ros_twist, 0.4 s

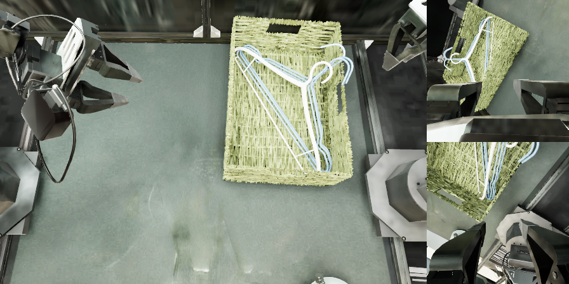R 178 -324 284, -12 19 -97, 47 -85 -23, 39. L 119 114 283, 0 -71 -70, -41 64 -65, 40. Camera -117 -18 710, 33 -1 -94, 1 -100 1

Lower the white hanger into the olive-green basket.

finished: true
